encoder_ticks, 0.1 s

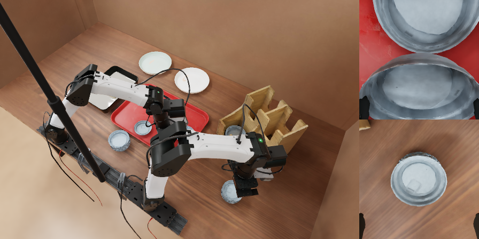R joints -47 101 80 -69 0 0, 217 -485 129, 0 0 -100, -74 -68 0, 95. L joints -56 130 105 -58 -3 -17, 275 -126 55, 11 -7 -99, -61 -79 -2, 87. Camera -165 -501 965, 48 33 -81, 57 -82 0
1512,3198,2957,1260,2049,2046,95,1416,3532,3240,1390,2011,1860,87

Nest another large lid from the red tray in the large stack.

1512,3198,2957,1260,2049,2046,95,1407,3358,3121,1329,2020,1921,83
